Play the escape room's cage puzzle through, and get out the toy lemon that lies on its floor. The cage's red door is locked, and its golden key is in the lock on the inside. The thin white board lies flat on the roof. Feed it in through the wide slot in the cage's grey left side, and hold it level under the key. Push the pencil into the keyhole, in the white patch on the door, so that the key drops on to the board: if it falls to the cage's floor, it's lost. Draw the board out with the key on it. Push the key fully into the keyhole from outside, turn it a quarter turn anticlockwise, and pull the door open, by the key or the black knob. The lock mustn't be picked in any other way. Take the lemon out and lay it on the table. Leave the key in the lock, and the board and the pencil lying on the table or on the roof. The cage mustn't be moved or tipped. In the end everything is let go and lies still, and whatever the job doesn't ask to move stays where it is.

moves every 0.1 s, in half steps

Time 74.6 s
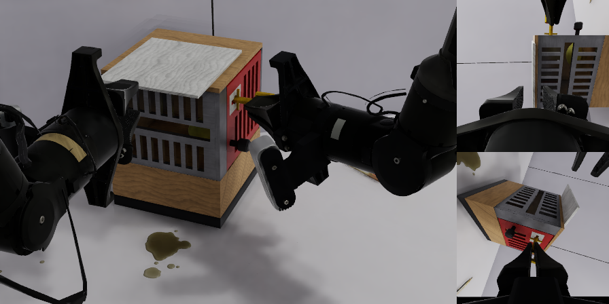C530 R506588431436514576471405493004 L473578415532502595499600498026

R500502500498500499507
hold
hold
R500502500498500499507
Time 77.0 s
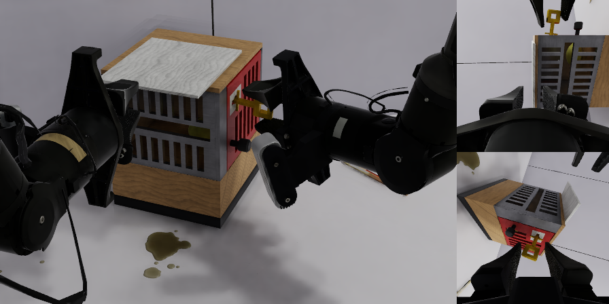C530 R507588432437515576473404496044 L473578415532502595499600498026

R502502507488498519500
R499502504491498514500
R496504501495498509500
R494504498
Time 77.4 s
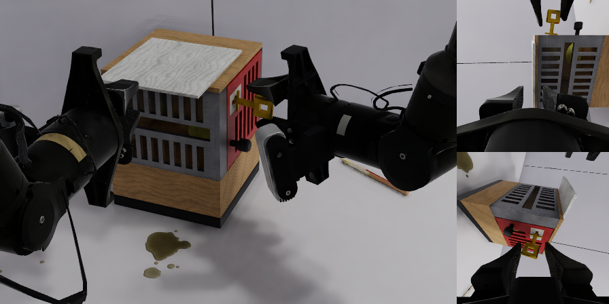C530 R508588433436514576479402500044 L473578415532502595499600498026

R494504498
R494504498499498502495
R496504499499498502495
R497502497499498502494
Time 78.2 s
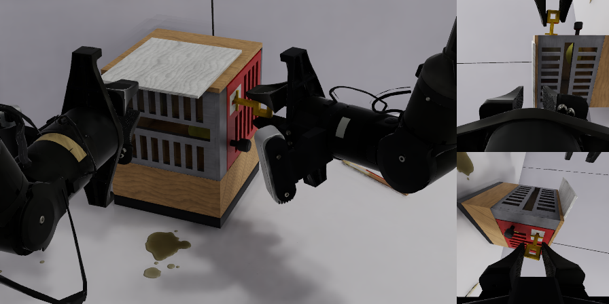C530 R507589432436514575480402501031 L473578415532502595499600498026

R500498500500500500494
R500500500500500500495
R500500500500500500495
R500500500500500500507
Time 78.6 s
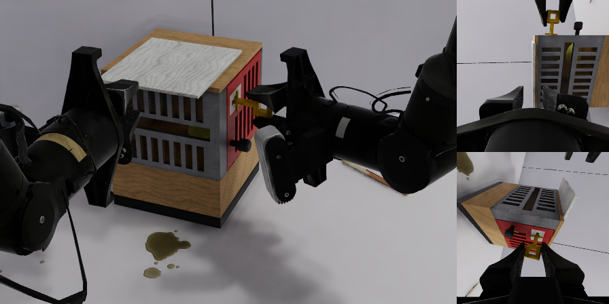C530 R507589432436514575480402501030 L473578415532502595499600498026

hold
hold
hold
R508498501501498498500
R518498504
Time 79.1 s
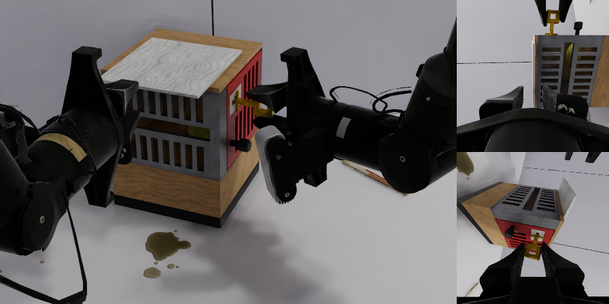C530 R507589432435514575479402500030 L473578415532502595499600498026

R530498505498496499500
R542498507496498501500
R551498510490500505500
R557498514487500508500
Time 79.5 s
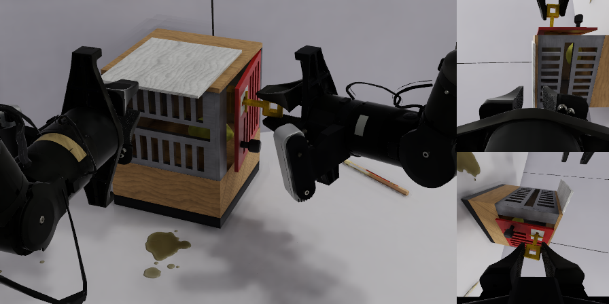C530 R511588432431515571481402501031 L473578415532502595499600498026

R560500521486502510500
R560500523487502508500
R555502526490500505500
R552500529493500502500
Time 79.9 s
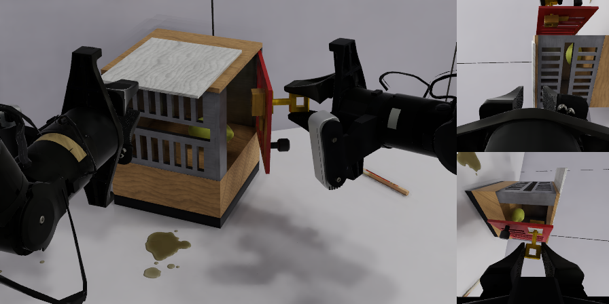C530 R519588435429515569486401507030 L473578415532502595499600498026

R537500522
R532502525497500501500
R528504524
R526504523496500501507
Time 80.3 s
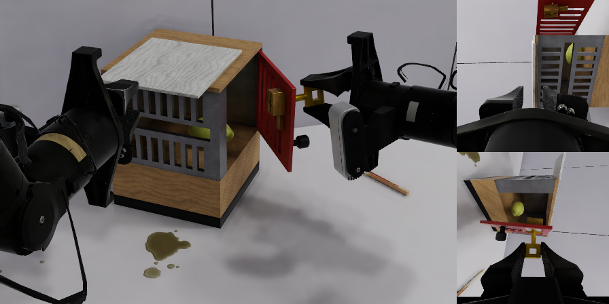C530 R523588438428515568487401507029 L473578415532502595499600498026

R520504517
R517504518
R517504520497502501500
R520502523
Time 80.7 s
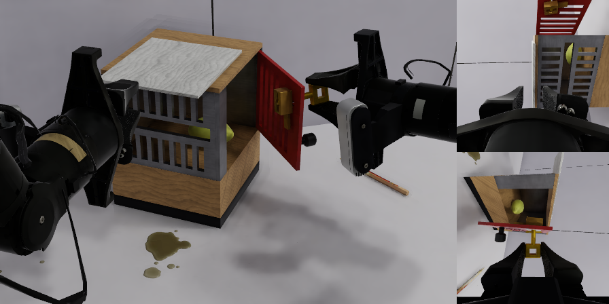C530 R525588440427515566488401508028 L473578415532502595499600498026

R522502524497502501500
R522502524
R515502517
R511502512
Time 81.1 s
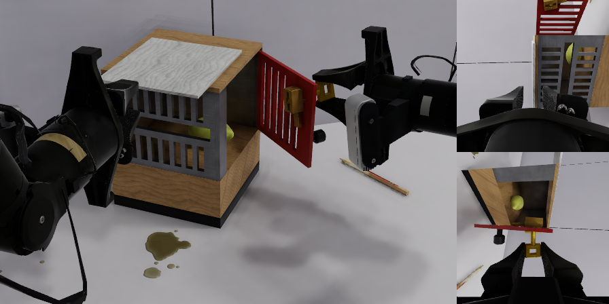C530 R527588442426515566488401509028 L473578415532502595499600498026

R508502509
R508502509
R508502509
R506502508
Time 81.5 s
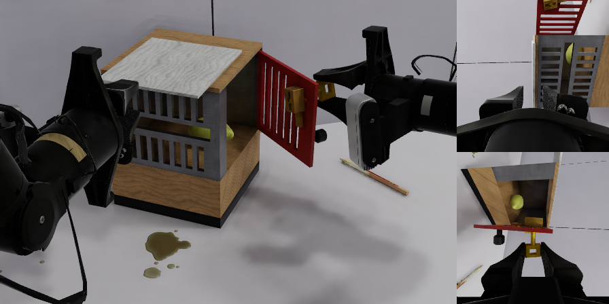C530 R527588442426515566488401509028 L473578415532502595499600498026

R505502506
R503502503
R503502503
hold
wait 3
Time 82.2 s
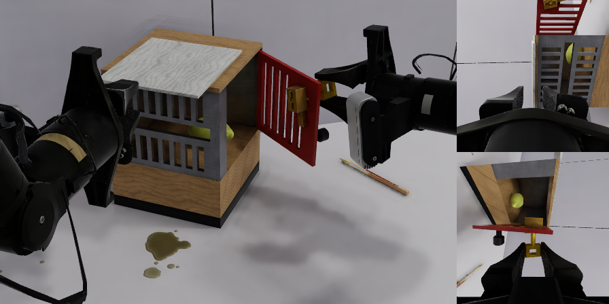C530 R527588443427515567488401509028 L473578415532502595499600498026

R500502500500500500526
R500502500500500500526
R499502497500498500515
R497502495
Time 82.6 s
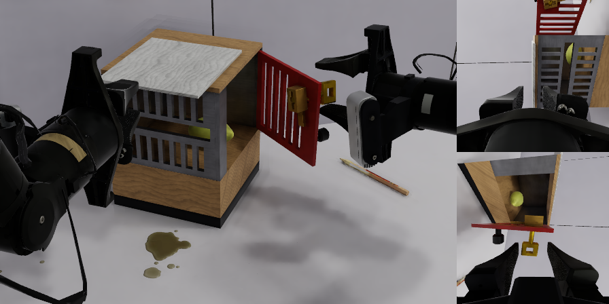C530 R528588444428515567488401509053 L473578415532502595499600498026

R497502495
R497500495
R497500495
R512500481497498497500
R527500467494498494500
R546502447490500493500
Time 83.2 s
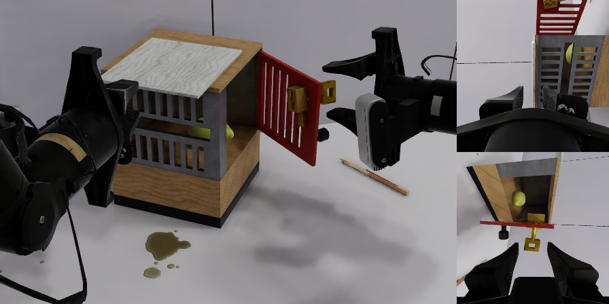C530 R531588441428517567487402511053 L473578415532502595499600498026

R555502438485502493500
R547504445487502496500
R525506455479504506500
R505508464470508516500
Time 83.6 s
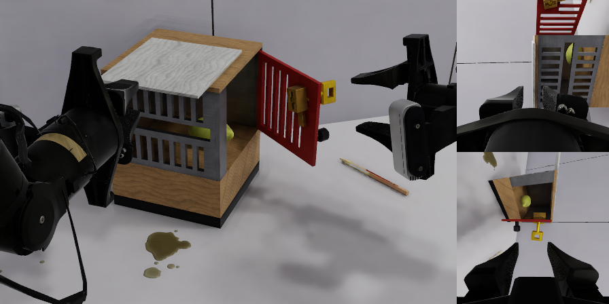C530 R538589433429523566487403520053 L473578415532502595499600498026

R493510470463514524500
R486510477462516528500
R481510481461516530500
R480508483461518530500
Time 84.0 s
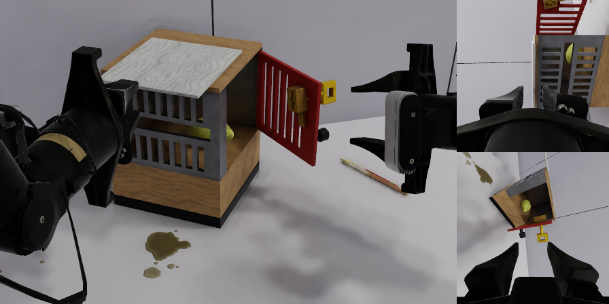C530 R536591430431527567503409541053 L473578415532502595499600498026

R480508483461518530500
R482508484459518529500
R482508484461518530500
R480508483461518530500
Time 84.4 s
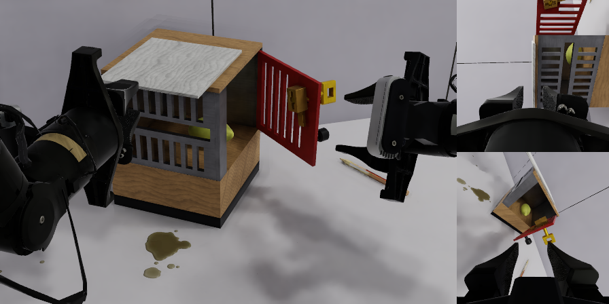C530 R533593428432531567522422558053 L473578415532502595499600498026

R478510483461520532500
R478510485463520532500
R476510484463520532500
R476510484464520533500
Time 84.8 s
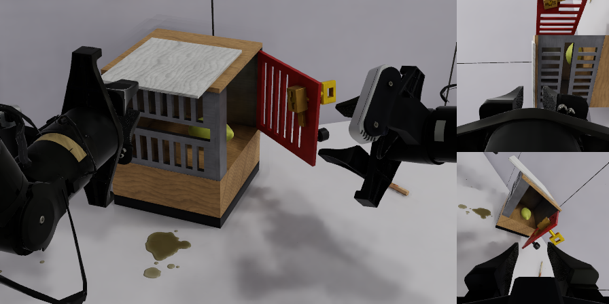C530 R529594426434533567541440569053 L473578415532502595499600498026

R474514483464522533500
R472516483464522533500
R471518485464522533500
R471516485464522533500
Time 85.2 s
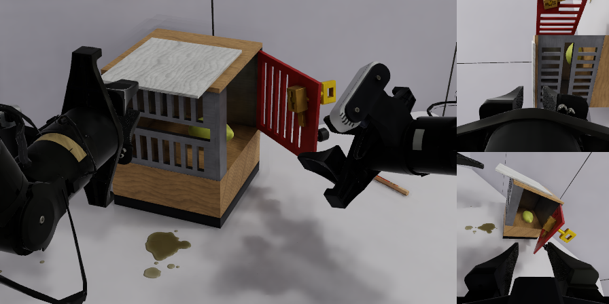C530 R524597424436534569558463573053 L473578415532502595499600498026

R473516485464522533500
R473516485464522533500
R471518491464522533500
R471520497464520533500
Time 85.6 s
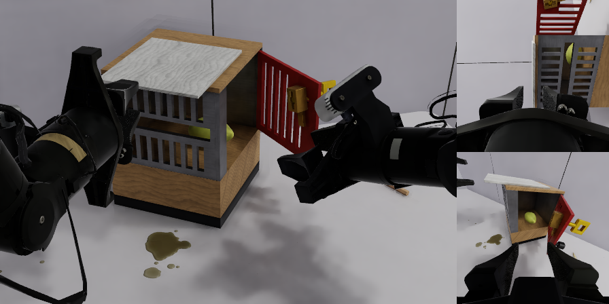C530 R519599422438536569571488570053 L473578415532502595499600498026

R485520527476514524500
R498518554488508513500
R522512562494504505500
R541506555
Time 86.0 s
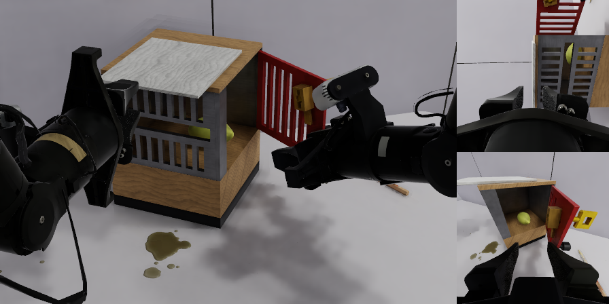C530 R520602430439536570575500566053 L473578415532502595499600498026

R548502553
R546500554
R538500560
R532500565
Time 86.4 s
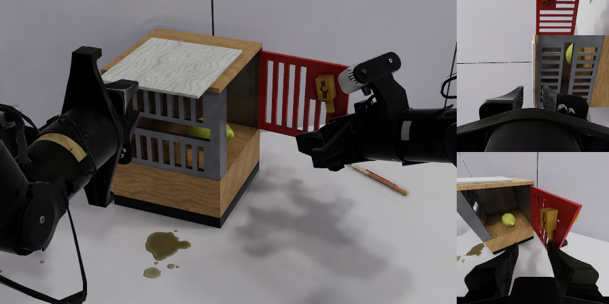C530 R527602439439536570575501566053 L473578415532502595499600498026

R523498568501498498500
R514498567
R507498563
R502498559
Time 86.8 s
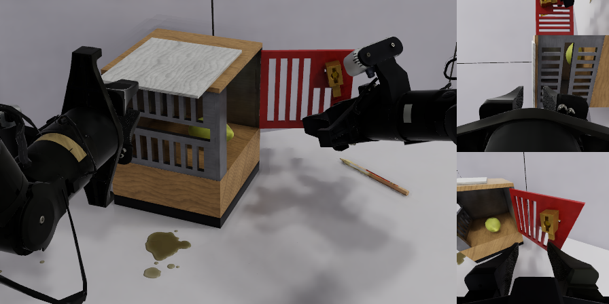C530 R530602451438536570575501566053 L473578415532502595499600498026

R501498538
R500500519
R488500479504492501500
R476500449506484502500
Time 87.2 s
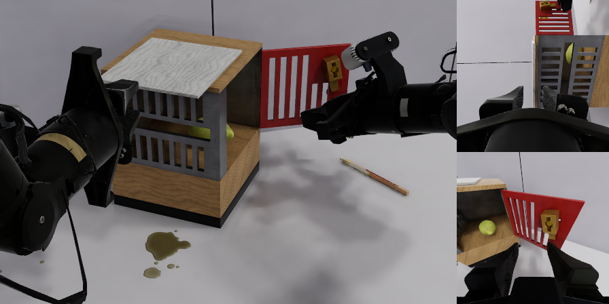C530 R529602453437536569574501567053 L473578415532502595499600498026

R460500429508476507500
R446496420512470508500
R443488429514470509500
R433492445512472508500
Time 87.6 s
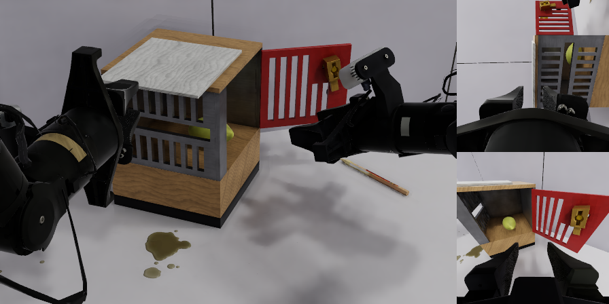C530 R523602443428531562565501576053 L473578415532502595499600498026

R432496462510476507500
R435498473508480507500
R447494483508484507500
R454490492508486507500
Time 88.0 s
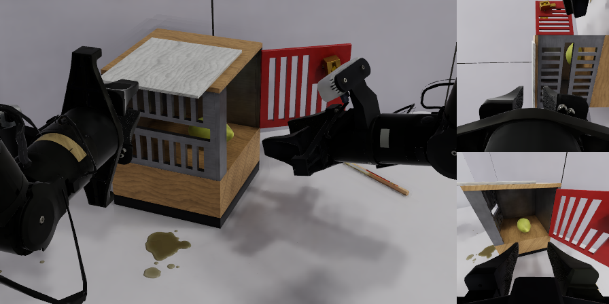C530 R514603439421527555558502582053 L473578415532502595499600498026

R461490498507488504500
R465492499507490504500
R469492499505492504500
R471494497505492504500
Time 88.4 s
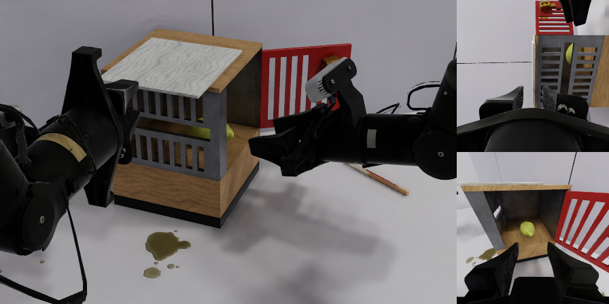C530 R510603439419525553555501584053 L473578415532502595499600498026

R473492498505492504500
R473492498505492504500
R476492497505494506500
R480492496503494503500
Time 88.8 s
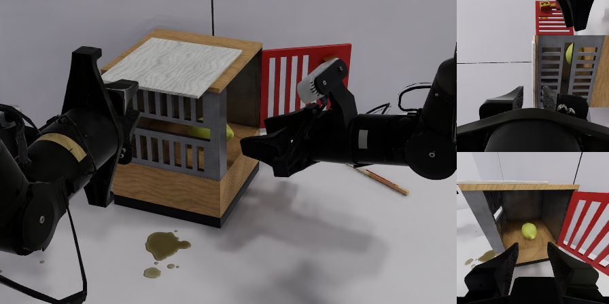C530 R507603440417524551553500585053 L473578415532502595499600498026

R485492495
R489490494
R491492495
R491494495
R491494495
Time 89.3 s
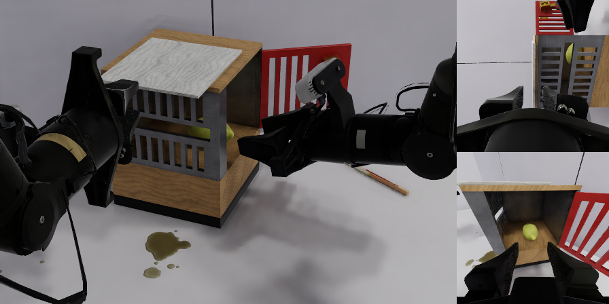C530 R506603440417523550552500585053 L473578415532502595499600498026

R493494496
R495494496
R496494499
R498496499
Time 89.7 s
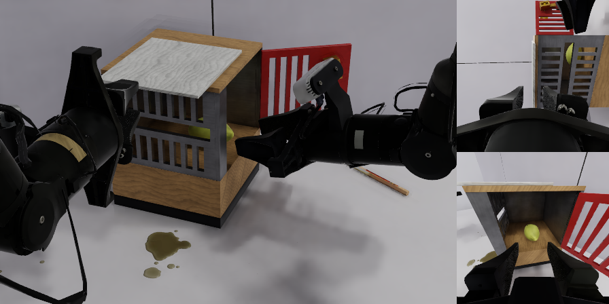C530 R506603439416523550551500586053 L473578415532502595499600498026

R500496500
hold
hold
hold
R485502508503496505500
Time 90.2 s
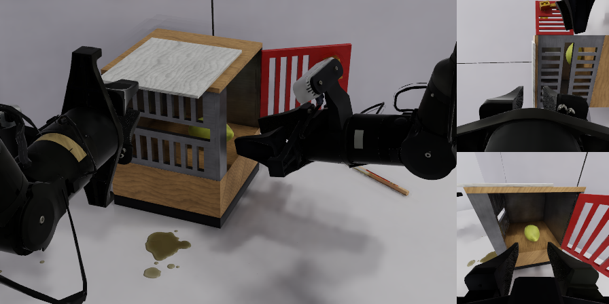C530 R505602439416522550551500586053 L473578415532502595499600498026

R469504518505490510500
R460508521505490510500
R461510517502492507500
R472510510
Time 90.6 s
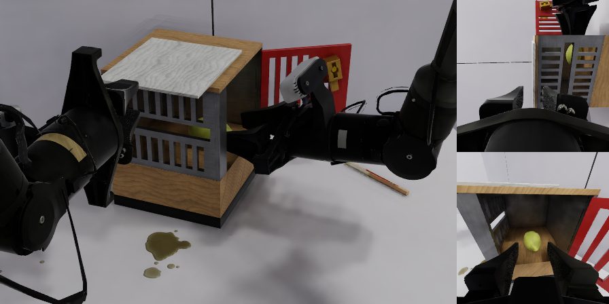C530 R500602442413516546546498589053 L473578415532502595499600498026

R476508509
R481510509
R482512509
R486516510494504498500
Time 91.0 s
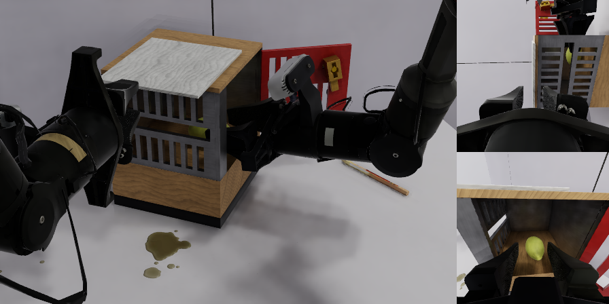C530 R496601443411514544544498590053 L473578415532502595499600498026

R490516512494504498500
R489516513494504498500
R489516515494504498500
R494516513494506498500
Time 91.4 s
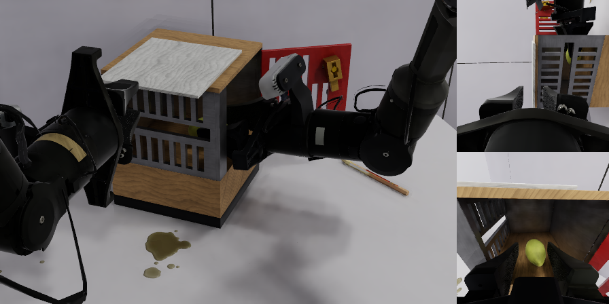C530 R493601444411514544544498590053 L473578415532502595499600498026

R499516510494506498500
R502516507494506498500
R503516505495504496500
R505516506495504496500
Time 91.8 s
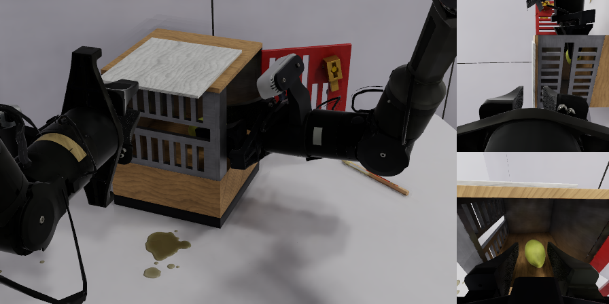C530 R493602445412514545545499589053 L473578415532502595499600498026

R505516506495504496500
R503512505495504496500
R501508503
R501504503
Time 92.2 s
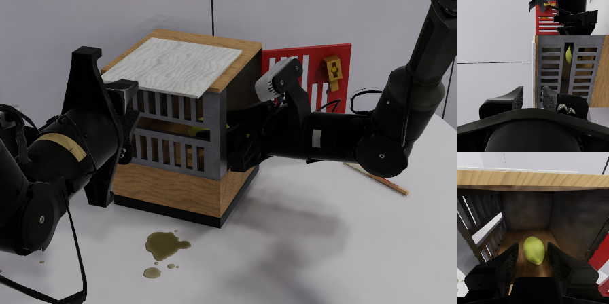C530 R493603445413516546546500589053 L473578415532502595499600498026

hold
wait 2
R500500500500500500495
R500500500500500500495
R500500500500500500491
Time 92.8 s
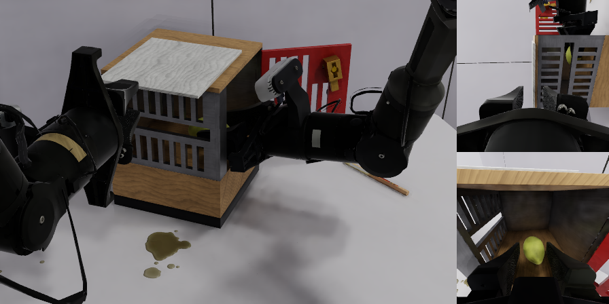C530 R493603445413516546546500589048 L473578415532502595499600498026

R500500500500500500491
R500500500500500500491
R500500500500500500491
R500500500500500500491
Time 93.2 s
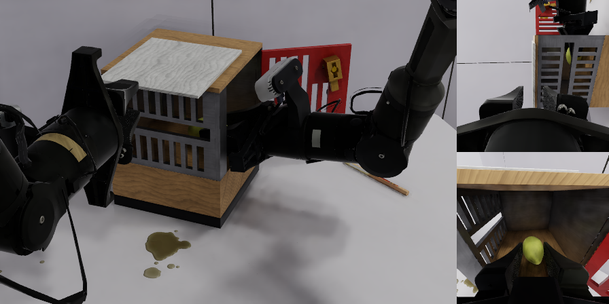C530 R493603445413516546546500589037 L473578415532502595499600498026

R500498500500500500491
R500498500500500500491
R500500500500500500491
R500500500502500501495
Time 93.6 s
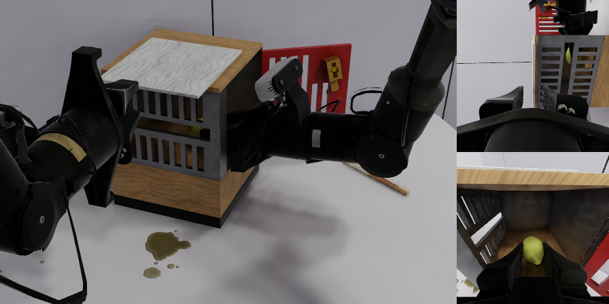C530 R493603445413516546546500589035 L473578415532502595499600498026

R500500500502500501495
R513494493500500500495
R525490487501500498505
R544490474
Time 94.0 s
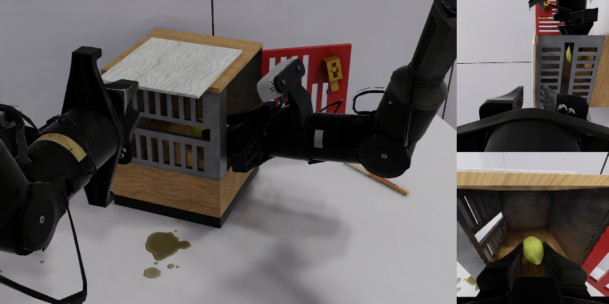C530 R495603444413517546547501588035 L473578415532502595499600498026

R558490468501498496500
R572492464499500496500
R578496460498500493500
R571496462498502493500
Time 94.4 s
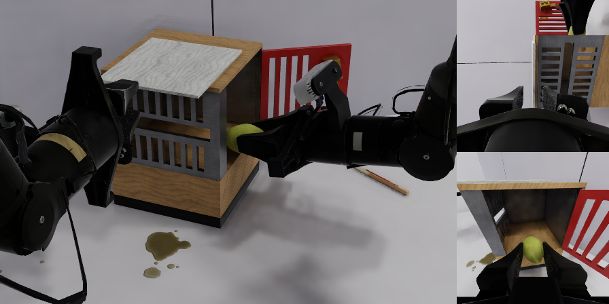C530 R507604440415522548549502587035 L473578415532502595499600498026

R566516470495510488500
R561532479493518483500
R546532487494516486500
R537540501494520486500
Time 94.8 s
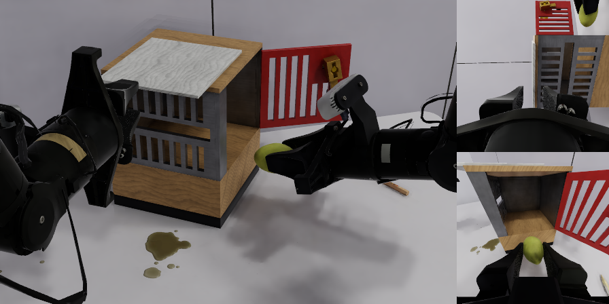C530 R515608436420530552555502583035 L473578415532502595499600498026

R529540509493520487500
R524542510493522487500
R518540504493516489500
R509538497494510492500
